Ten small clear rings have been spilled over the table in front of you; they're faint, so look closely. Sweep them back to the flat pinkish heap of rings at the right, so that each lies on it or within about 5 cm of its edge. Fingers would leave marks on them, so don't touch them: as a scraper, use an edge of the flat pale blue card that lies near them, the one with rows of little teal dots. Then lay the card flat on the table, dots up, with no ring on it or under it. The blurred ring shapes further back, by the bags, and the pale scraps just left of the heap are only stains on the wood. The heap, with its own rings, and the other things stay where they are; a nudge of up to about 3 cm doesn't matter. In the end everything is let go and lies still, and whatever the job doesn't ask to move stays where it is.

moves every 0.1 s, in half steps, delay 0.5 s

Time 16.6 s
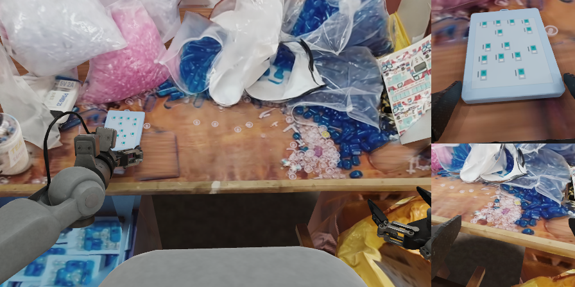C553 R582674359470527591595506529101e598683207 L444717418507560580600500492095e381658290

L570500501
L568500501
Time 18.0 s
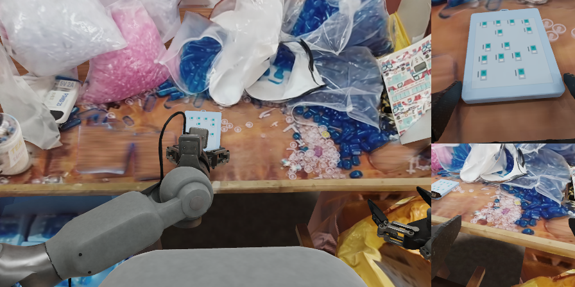C553 R582674359470527591595506529101e598683207 L494717418507560579600499491095e412674311

L566502501
L566502501
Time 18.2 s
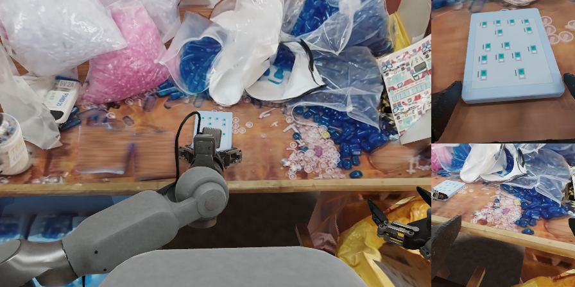C553 R582674359470527591595506529101e598683207 L501717418507560579600499491095e418675314

L560500504
L552500504
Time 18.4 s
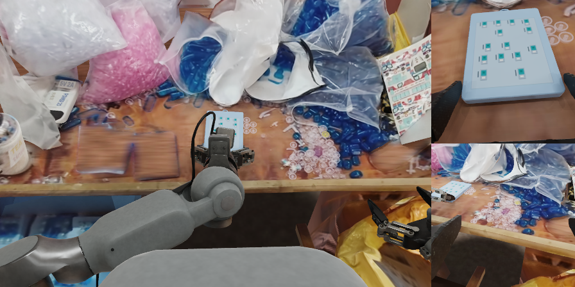C553 R582674359470527591595506529101e598683207 L509717418508560579600499491095e424676316

L536502503
L524502500
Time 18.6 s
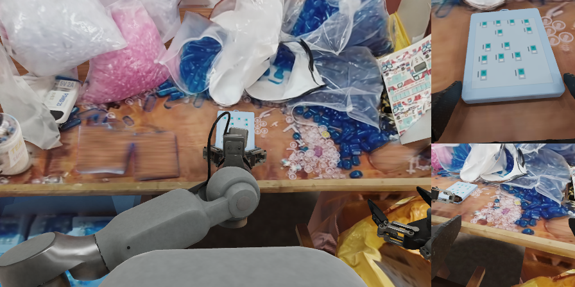C553 R582674359470527591595506529101e598683207 L516717418508560579600499491095e430676318

L500500502e497488508
L484498503e478486508
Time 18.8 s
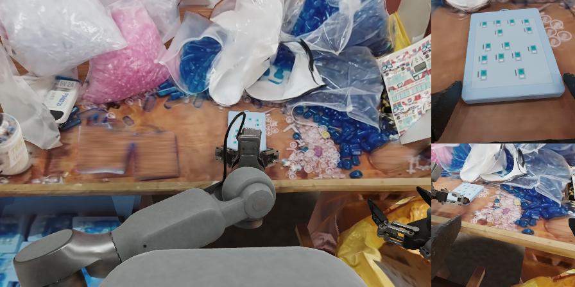C553 R582674359470527591595506529101e598683207 L523717418508560579600499491095e436677319

L470496504
L474498500
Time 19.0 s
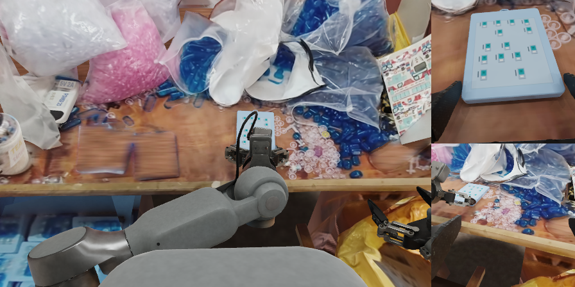C553 R582674359470527591595506529101e598683207 L529717418508560579600499491095e441676320

L480500499
L484500499
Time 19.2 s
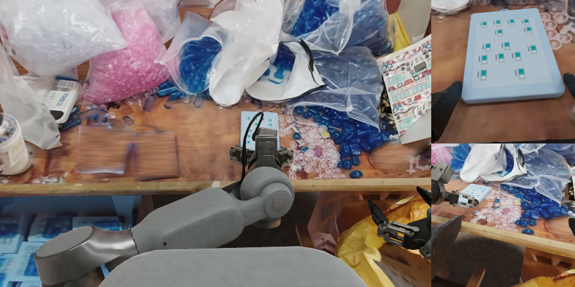C553 R582674359470527591595506529101e598683207 L529717418508561579600499491095e442676321

L492502499
L494502498e486490505
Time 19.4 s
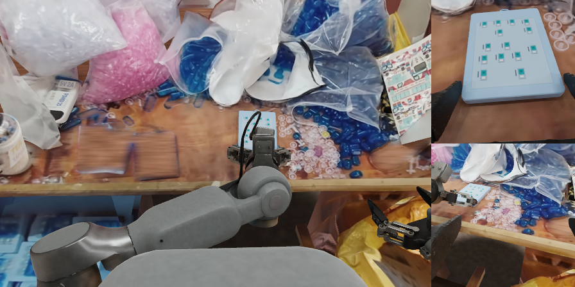C553 R582674359470527591595506529101e598683207 L527717419507560579600499492095e440675321

L490504499e484488505
L486500503
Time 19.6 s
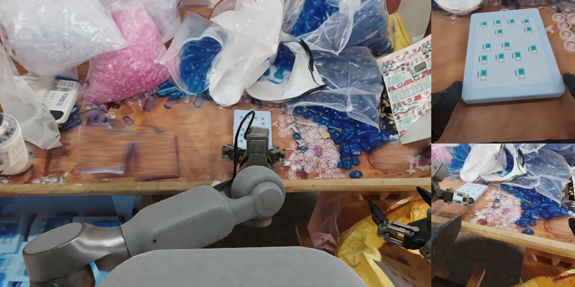C553 R582674359470527591595506529101e598683207 L524716419507560580600499492095e438674321

L488502501
L494502498
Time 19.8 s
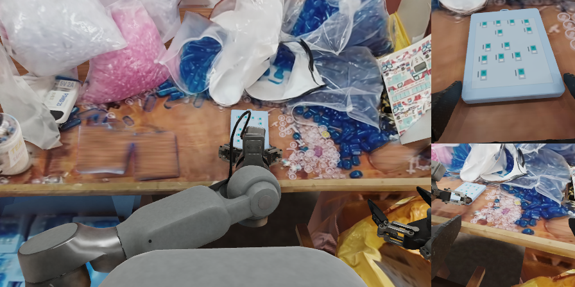C553 R582674359470527591595506529101e598683207 L523716419507560580600500492095e436674321

hold
hold
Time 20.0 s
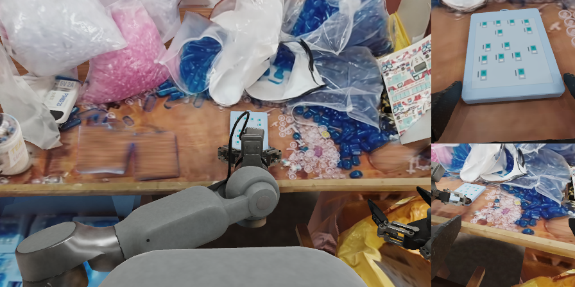C553 R582674359470527591595506529101e598683207 L522717419507560579600499492095e435674321

hold
hold
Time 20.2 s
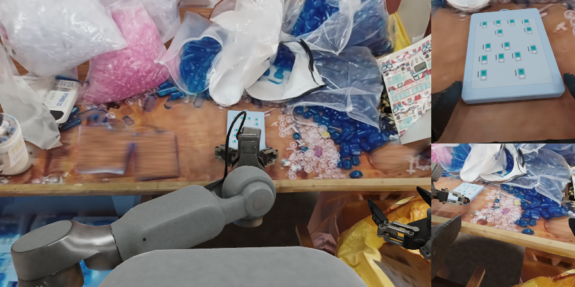C553 R582674359470527591595506529101e598683207 L520717419507560579600499492095e434673321

L500502498498502500514
L500500500498502500506
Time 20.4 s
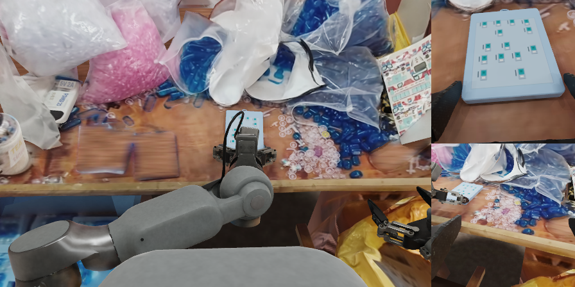C553 R582674359470527591595506529101e598683207 L520717419507560580600499492095e433673321

hold
hold
hold
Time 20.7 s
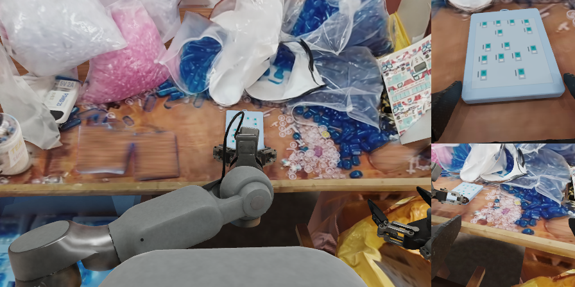C553 R582674359470527591595506529101e598683207 L520717419507560580600499492095e433673321

hold
hold
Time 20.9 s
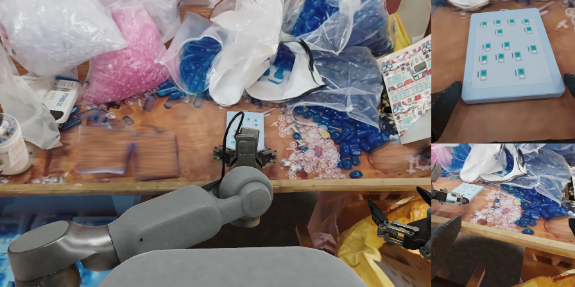C553 R582674359470527591595506529101e598683207 L520717419508561579600499491097e433673321

L500484500
L500468498
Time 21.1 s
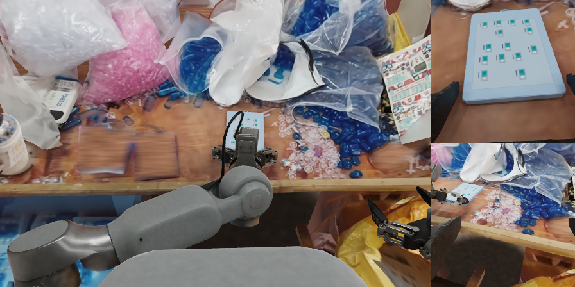C553 R582674359470527591595506529101e598683207 L520717419508561579600499491100e433673321

L498450494
L493444488
L491442481
L490446473
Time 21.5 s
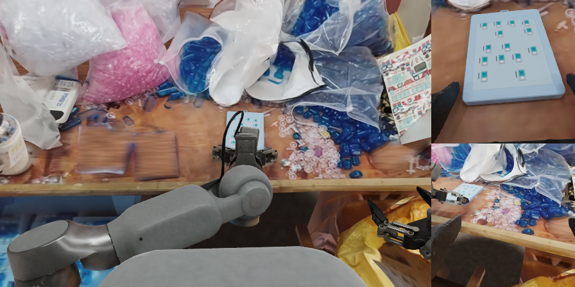C553 R582674359470527591595506529101e598683207 L520717419508561579600499491100e432672321

L492448471
L490448471
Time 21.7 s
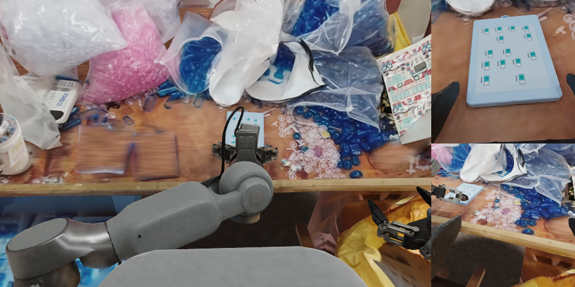C553 R582674359470527591595506529101e598683207 L519713418508561579600499491100e432672322

L490450473e479472510
L492454474e479468512
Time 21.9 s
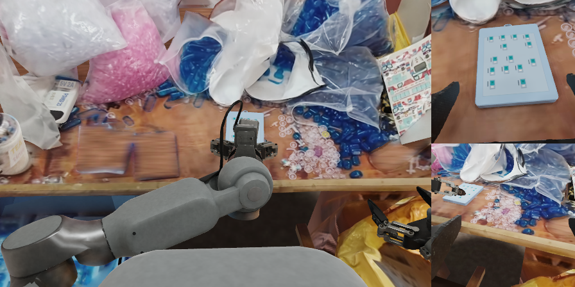C553 R582674359470527591595506529101e598683207 L518708417507561579600500491100e431670322

L495472488
L500492496
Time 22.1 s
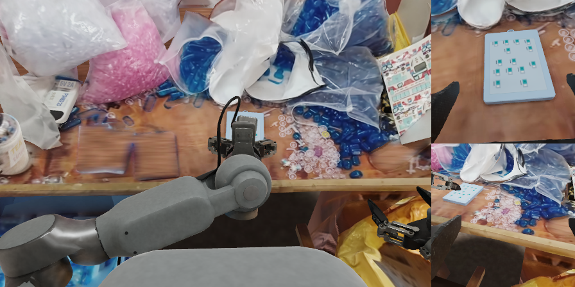C553 R582674359470527591595506529101e598683207 L517703414507561579600500491100e429669322

hold
hold
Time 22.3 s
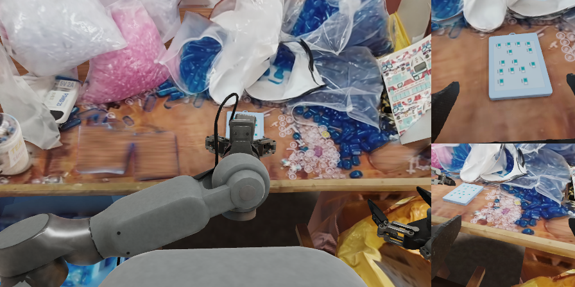C553 R582674359470527591595506529101e598683207 L516698411508561578600499491100e427668323

hold
hold
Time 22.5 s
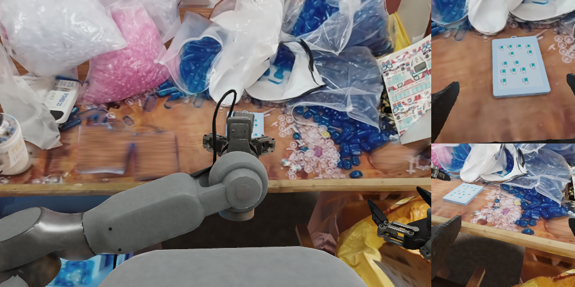C553 R582674359470527591595506529101e598683207 L515694409508561579600499491100e425665324

hold
hold
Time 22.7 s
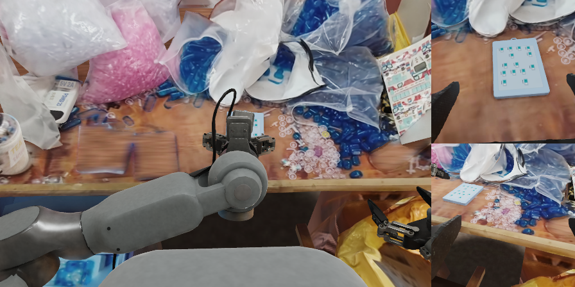C553 R582674359470527591595506529101e598683207 L515693409508561579600499491100e425665324

hold
hold
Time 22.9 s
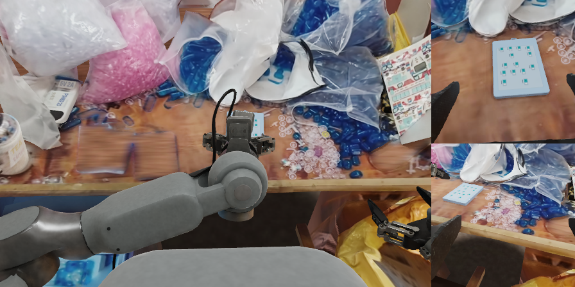C553 R582674359470527591595506529101e598683207 L515693409508561579600499491100e425665324

hold
hold
